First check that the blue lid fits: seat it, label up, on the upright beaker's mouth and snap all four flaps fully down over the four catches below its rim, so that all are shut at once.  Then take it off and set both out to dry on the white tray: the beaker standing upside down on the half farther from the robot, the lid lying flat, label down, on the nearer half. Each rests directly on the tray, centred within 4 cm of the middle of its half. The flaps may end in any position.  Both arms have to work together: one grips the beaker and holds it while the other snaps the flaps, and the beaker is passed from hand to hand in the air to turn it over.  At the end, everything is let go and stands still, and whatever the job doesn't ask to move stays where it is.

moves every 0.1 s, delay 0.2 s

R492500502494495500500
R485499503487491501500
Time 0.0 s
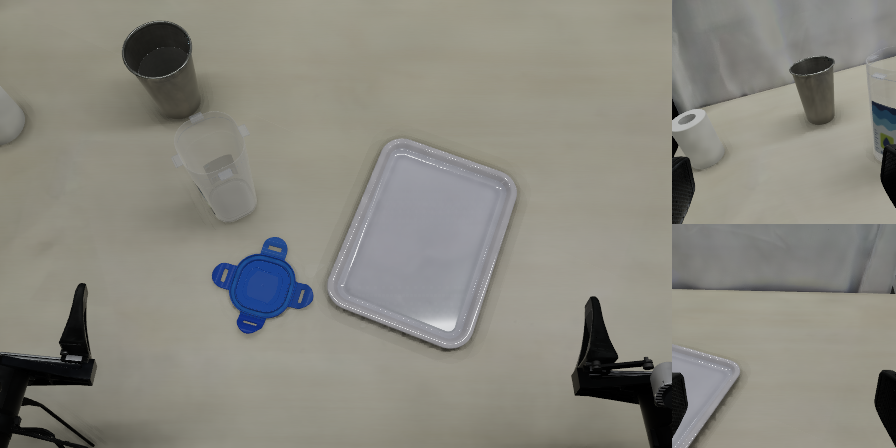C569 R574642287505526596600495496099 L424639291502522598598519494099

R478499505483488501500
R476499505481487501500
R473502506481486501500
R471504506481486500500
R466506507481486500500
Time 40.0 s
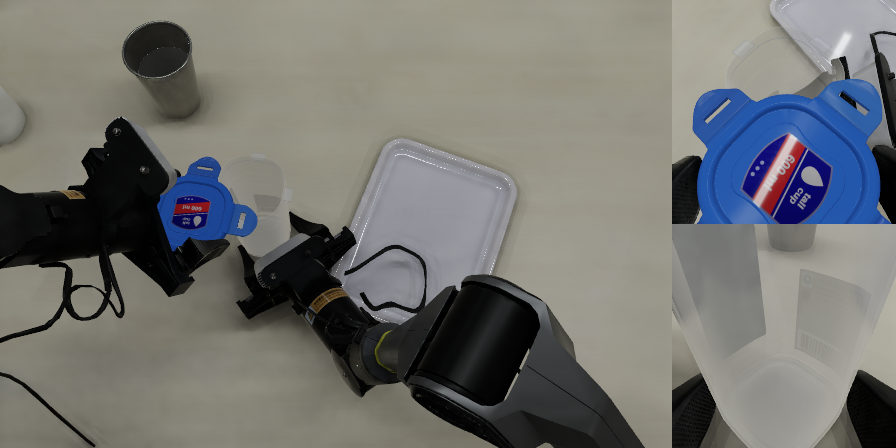C569 R476687321446536576581499558069 L463645312551577538560500420088

L511501507503499497500
L521500514506498494500
L528500521509497492500
L527499522510496492500
L519498517508497494500
L513501514504498497500
L511503512
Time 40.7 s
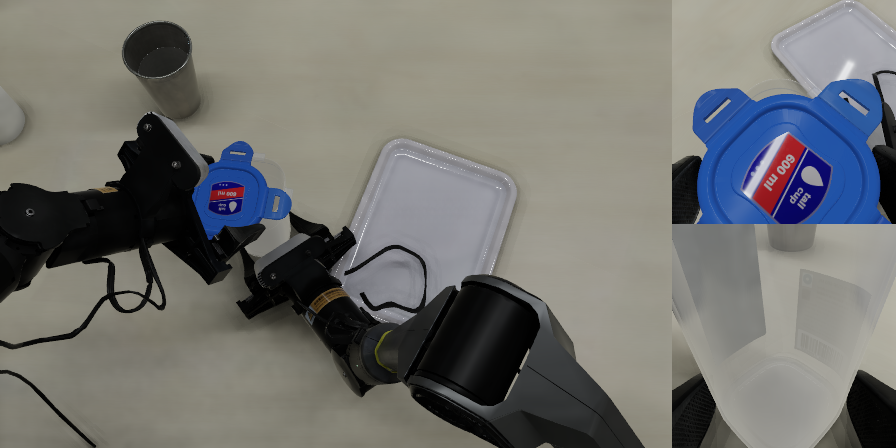C569 R476687321446536576581499558069 L473646318557568546562502422088

L508503509
L505499508
L502498506
L502499505
L502501503
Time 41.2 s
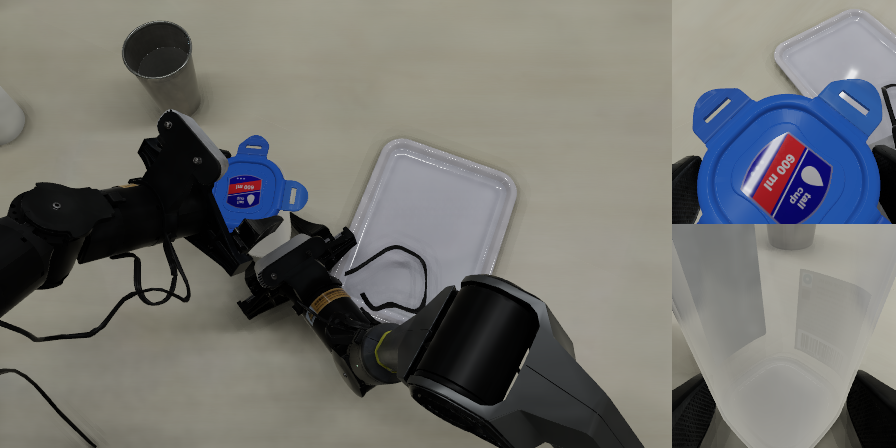C569 R476687321446537576581499558069 L476649320557568547563501422088

L502501502
L501502501
L502503501
L502503501
L503503502
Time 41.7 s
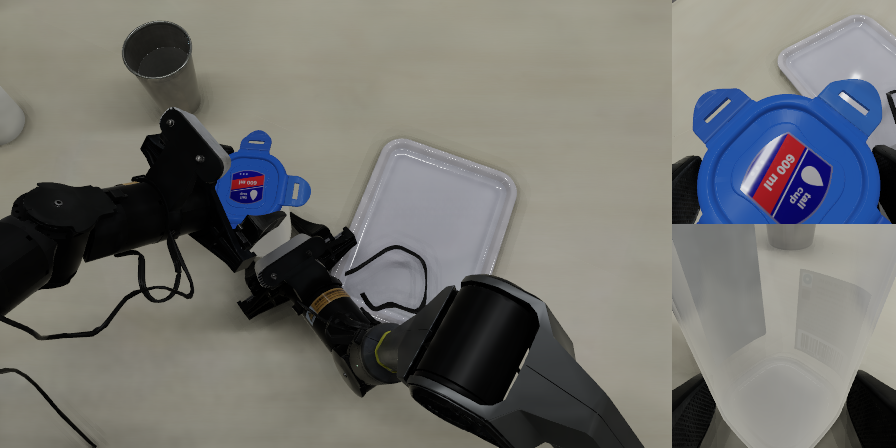C569 R476687321446537576581499558069 L476649321557567548563502422088

L504503503
L503504502497500503500
L501506500494500506500
L499507499492500509500
L498508498491501510500
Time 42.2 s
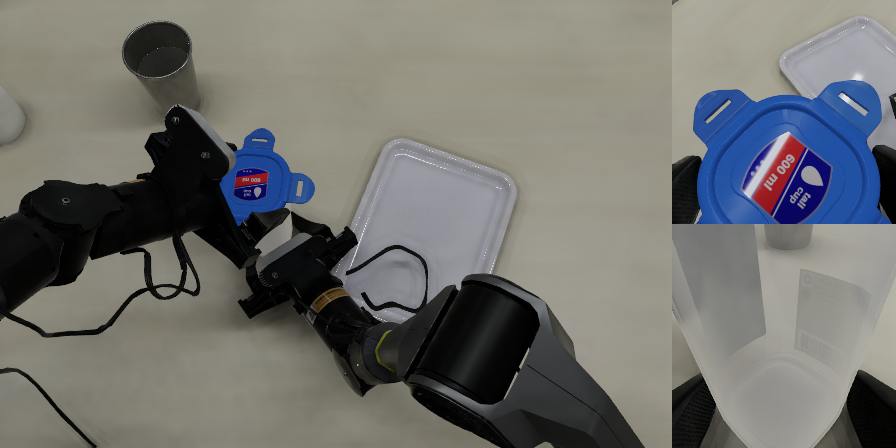C569 R476687321447537576582499558069 L477649322555568547564502423088

L498507498494501507500
L498505498496501504500
L499505497498501502500
L499505497498501501500
L500504497
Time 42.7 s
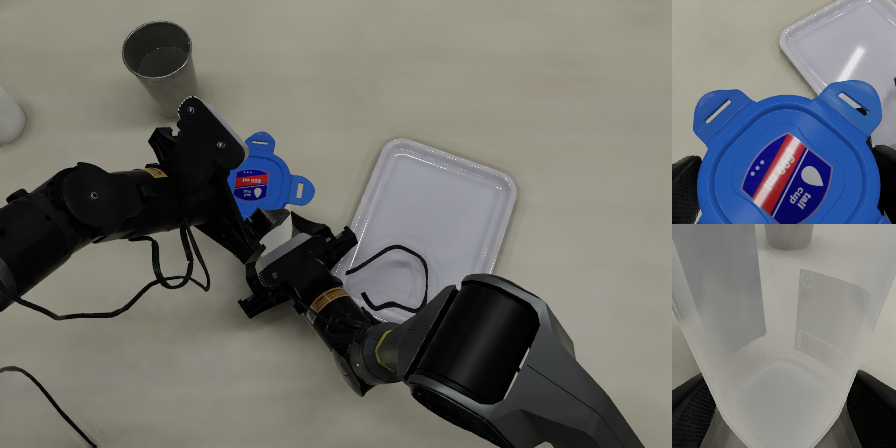C569 R476687321447537576582498558069 L477650322550575544564503423088

L500504497498502501500
L500504497
L500504497
L500504498
R499500499500500500490 L500503498498501501514
L500503498498501501512
L499501499499500500507
L499495503
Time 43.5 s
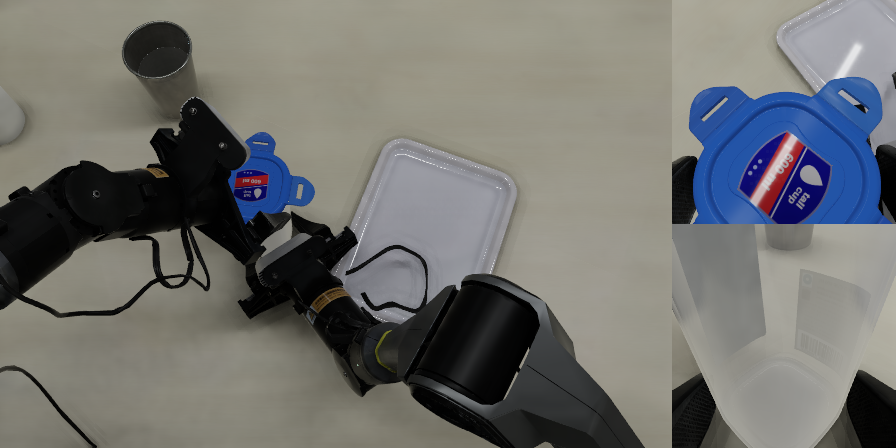C569 R476687321446537576581498558069 L477653320549578539561501421098

L499493504503498499500
L500494504503498499500
L498482503503497499500
L497472501502497499500
L498475500
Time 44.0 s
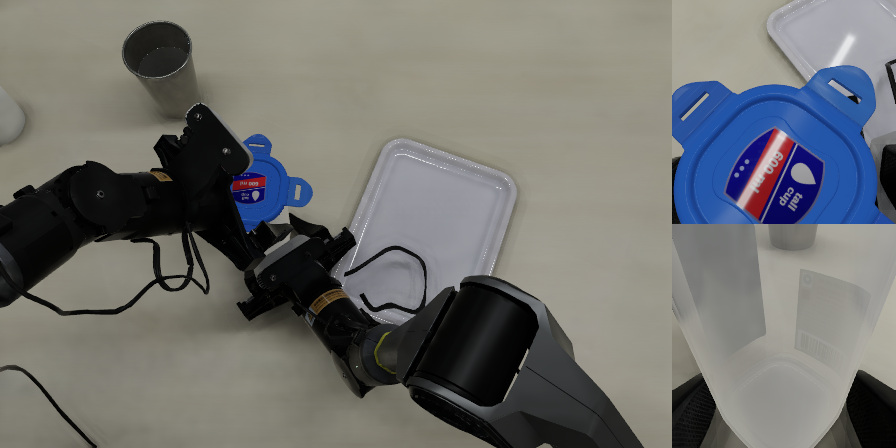C569 R476687321446537576581498559069 L477652320549577539562500422099

L499481498500492501500
L500488495499486501500
L500489495499481501500
L499488497500480500500
L498488497500479500500
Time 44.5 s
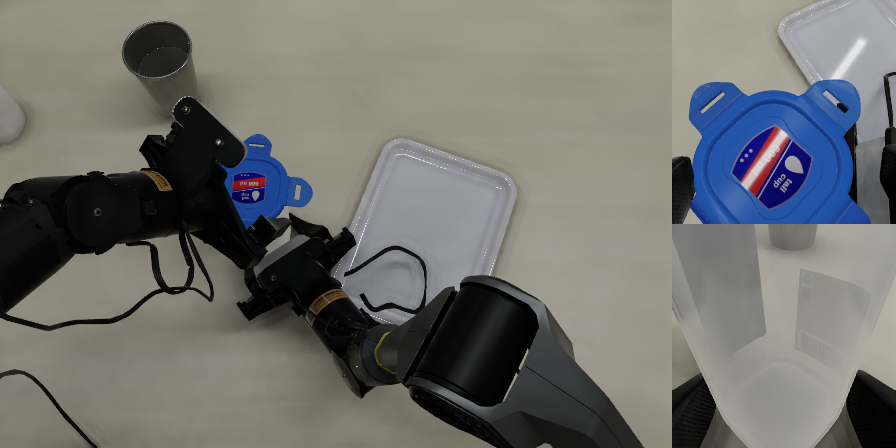C569 R476687321446537576581498559069 L476646318541580545574500433099

L498488497500478500500
L498488496500477500500
L498487496500477500500
L499487500501484500500
L499487500501486500500
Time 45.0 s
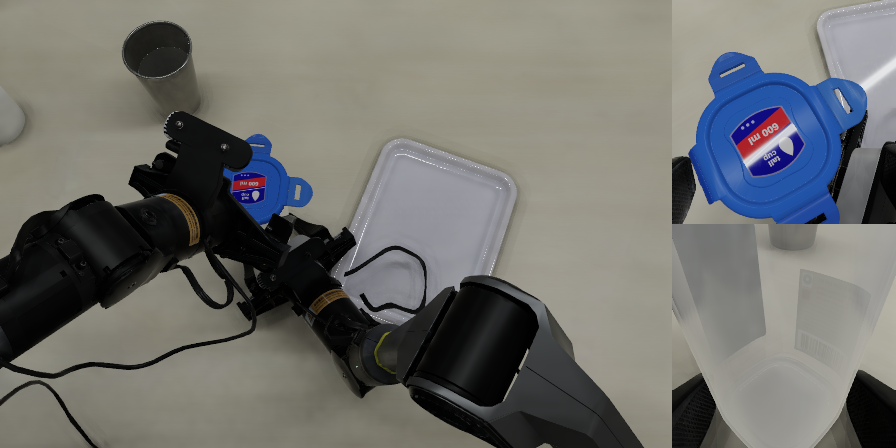C569 R476687321446537576581498559069 L475644314524582552591500459099

L499488499501486500500
L499489498501486500500
L499490498500485501500
L499491498500484501500
L500493498500486501500
